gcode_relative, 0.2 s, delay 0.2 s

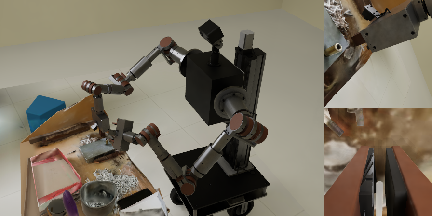R 660 -155 20, -1 0 -100, 17 -99 0, 5. L 636 46 172, 19 -89 -42, -38 -46 80, 71. Base. Camera 952 1462 1295, -31 -77 -56, -93 37 0

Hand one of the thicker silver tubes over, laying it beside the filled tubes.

T1 G91 G1 X0.0 Y0.0 Z0.0 A0.0 B0.0 C0.0 S18.7
T2 G91 G1 X0.0 Y0.0 Z0.0 A0.0 B0.0 C0.0 S72.0
